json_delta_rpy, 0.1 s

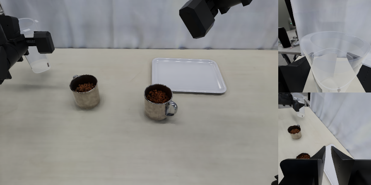R 344 -137 296, 62 51 -59, 75 -61 26, 12. L 486 326 159, 99 5 -16, 5 -100 0, 69. Camera -82 -20 465, 70 -2 -71, -2 -100 1

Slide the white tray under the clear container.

{"right": {"position": {"x": 13.7, "y": -12.0, "z": -16.7}, "rotation": {"roll": 0.8, "pitch": 3.6, "yaw": -3.1}, "grip": 0.15}, "left": {"position": {"x": -0.1, "y": -1.4, "z": 0.2}, "rotation": {"roll": 0.1, "pitch": -0.1, "yaw": -0.3}, "grip": 0.58}}
